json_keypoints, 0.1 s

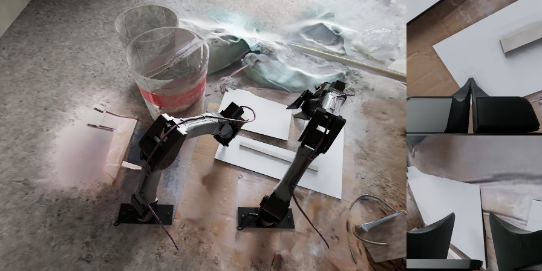R 499 -414 33, 56 41 -73, -31 -71 -63, 57. L 313 -83 26, 30 -30 -91, -70 -72 1, 0. Camera -187 -4 896, 53 2 -85, 3 -100 -1
{"right": {"points": [432.1, -463.1, 120.0, 510.8, -386.9, 57.5, 486.8, -441.8, 8.4]}, "left": {"points": [277.4, -46.3, 134.8, 305.9, -89.8, 26.2, 319.8, -75.4, 26.0]}}

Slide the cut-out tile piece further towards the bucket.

{"right": {"points": [433.6, -458.4, 113.7, 511.4, -381.8, 50.6, 487.5, -437.0, 1.8]}, "left": {"points": [271.0, -49.1, 130.0, 297.7, -92.8, 21.0, 312.1, -78.9, 20.8]}}
